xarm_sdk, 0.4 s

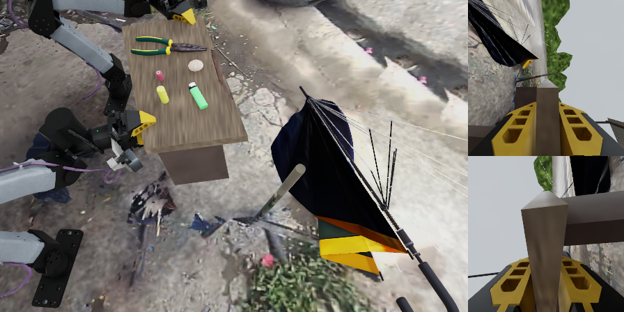R 271 -31 276, 95 32 5, 2 8 -100, 22. L 324 299 306, 72 -69 -5, -2 -9 100, 22. Camera 516 -458 843, -7 52 -85, 100 7 -4
right.set_servo_cartesian([271.3, -30.7, 276.3, -87.1, 4.0, -71.3])
right.set_gripper_position(201)
left.set_servo_cartesian([324.4, 298.9, 306.2, 92.6, -4.3, 45.9])
left.set_gripper_position(200)

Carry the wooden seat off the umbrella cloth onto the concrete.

right.set_servo_cartesian([261.9, -33.2, 235.1, -91.4, 4.7, -71.8])
right.set_gripper_position(0)
left.set_servo_cartesian([320.4, 296.6, 265.9, 95.2, -1.4, 45.3])
left.set_gripper_position(0)
